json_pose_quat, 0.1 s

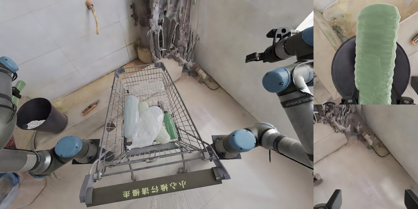R 372 -544 842, 49 -1 -87, -3 -100 0, 87. L 306 861 673, 0 6 -100, 1 -100 -6, 44. Camera -149 -21 1429, 44 0 -90, -3 -100 -2
{"right": {"position": [0.372, -0.544, 0.842], "rotation": [0.004, 0.968, -0.016, 0.251], "gripper": 0.087}, "left": {"position": [0.306, 0.861, 0.673], "rotation": [0.028, -1.000, -0.007, -0.002], "gripper": 0.044}}

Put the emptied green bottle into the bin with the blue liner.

{"left": {"position": [0.248, 0.958, 0.643], "rotation": [-0.008, -0.963, -0.267, -0.013], "gripper": 0.004}}
